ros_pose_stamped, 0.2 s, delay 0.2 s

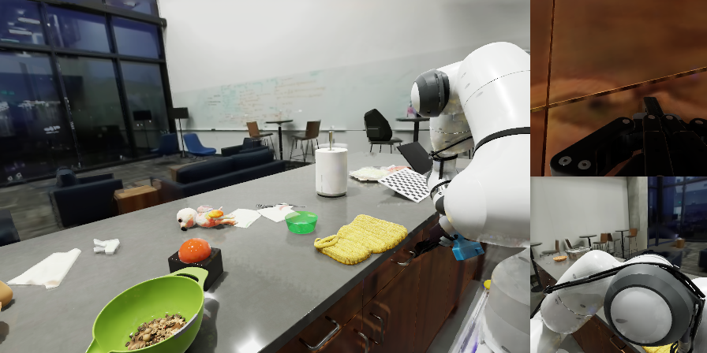R 316 -500 -146, 60 -2 -80, 24 96 16, 0. Camera 15 488 410, 73 -64 -23, -67 -74 -7
pose: {position: {x: 0.3161, y: -0.5002, z: -0.1460}, orientation: {x: 0.140, y: 0.938, z: 0.037, w: 0.316}}
gripper: {position: 0.0005}

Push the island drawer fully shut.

pose: {position: {x: 0.3300, y: -0.5005, z: -0.1500}, orientation: {x: 0.136, y: 0.937, z: 0.034, w: 0.321}}
gripper: {position: 0.0000}
